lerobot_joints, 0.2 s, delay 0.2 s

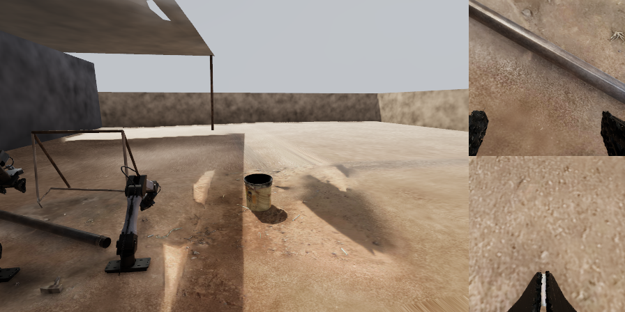R joints -3 132 101 -36 -33 -49, 530 -231 49, 37 53 -77, 80 -60 -2, 6. L joints 12 78 101 -85 6 10, 273 344 317, 48 0 -88, 2 -100 1, 94. Camera -1023 -695 785, 97 -12 -23, -12 -99 0
{"right_j1.pos": -2.8, "right_j2.pos": 131.6, "right_j3.pos": 101.5, "right_j4.pos": -35.6, "right_j5.pos": -33.1, "right_j6.pos": -48.7, "right_grip.pos": 6, "left_j1.pos": 12.5, "left_j2.pos": 77.5, "left_j3.pos": 100.9, "left_j4.pos": -85.4, "left_j5.pos": 6.3, "left_j6.pos": 9.5, "left_grip.pos": 100}

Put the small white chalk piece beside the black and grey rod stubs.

{"right_j1.pos": 0.3, "right_j2.pos": 98.3, "right_j3.pos": 59.4, "right_j4.pos": -10.0, "right_j5.pos": -16.5, "right_j6.pos": -19.8, "right_grip.pos": 0, "left_j1.pos": 12.5, "left_j2.pos": 77.5, "left_j3.pos": 100.9, "left_j4.pos": -85.4, "left_j5.pos": 6.3, "left_j6.pos": 9.5, "left_grip.pos": 100}
